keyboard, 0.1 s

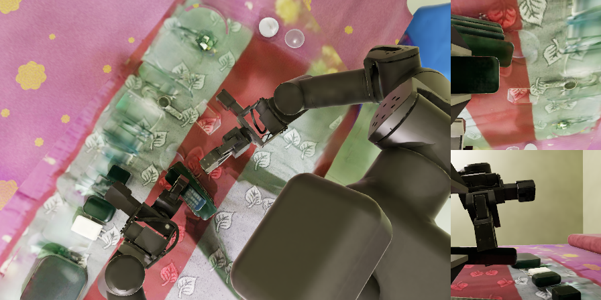R -50 1037 151, -79 0 -62, 0 100 0, 68. L -120 1081 106, 26 74 62, 54 -64 55, 43. Camera 1224, 0 98 18, 100 0 0

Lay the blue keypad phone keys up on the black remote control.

R> d3 r1 w4 L> d1 f4 w1 k3 j3 x15
